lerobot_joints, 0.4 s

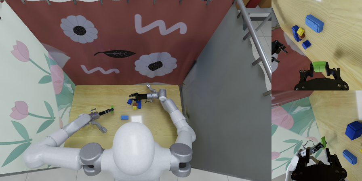R joints 37 22 -43 -61 144 63 -23, 460 40 143, 1 96 -26, -26 -25 -93, 42. L joints -53 80 95 -107 52 -16 6, 366 214 88, 46 -64 -62, -12 64 -76, 31. Camera 13 -3 1288, 41 1 -91, 0 -100 -1
{"right_j1.pos": 36.9, "right_j2.pos": 22.2, "right_j3.pos": -43.2, "right_j4.pos": -61.0, "right_j5.pos": 143.7, "right_j6.pos": 63.0, "right_j7.pos": -23.3, "right_grip.pos": 59, "left_j1.pos": -52.6, "left_j2.pos": 80.2, "left_j3.pos": 94.9, "left_j4.pos": -106.7, "left_j5.pos": 51.7, "left_j6.pos": -16.1, "left_j7.pos": 6.4, "left_grip.pos": 43}

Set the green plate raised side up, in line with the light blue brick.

{"right_j1.pos": 37.0, "right_j2.pos": 22.4, "right_j3.pos": -43.2, "right_j4.pos": -61.2, "right_j5.pos": 143.8, "right_j6.pos": 62.9, "right_j7.pos": -23.4, "right_grip.pos": 61, "left_j1.pos": -53.1, "left_j2.pos": 87.2, "left_j3.pos": 96.4, "left_j4.pos": -121.0, "left_j5.pos": 69.3, "left_j6.pos": -9.7, "left_j7.pos": -19.1, "left_grip.pos": 25}
